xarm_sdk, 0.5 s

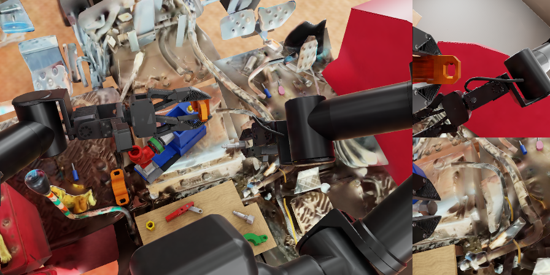R 379 -262 210, 39 13 -91, -90 27 -34, 22. L 412 -159 424, -16 -98 -11, -62 18 -76, 38. Camera 7 4 1167, 41 -16 -90, -38 -93 0
right.set_servo_cartesian([378.9, -261.8, 210.4, -159.5, 13.1, -102.1])
right.set_gripper_position(184)
left.set_servo_cartesian([411.5, -159.2, 424.1, -97.9, -39.6, 175.7])
left.set_gripper_position(313)

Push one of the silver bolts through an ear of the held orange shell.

right.set_servo_cartesian([410.9, -298.4, 273.2, -147.0, 18.3, -94.4])
right.set_gripper_position(0)
left.set_servo_cartesian([430.4, -172.8, 415.2, -107.0, -50.9, 188.6])
left.set_gripper_position(0)
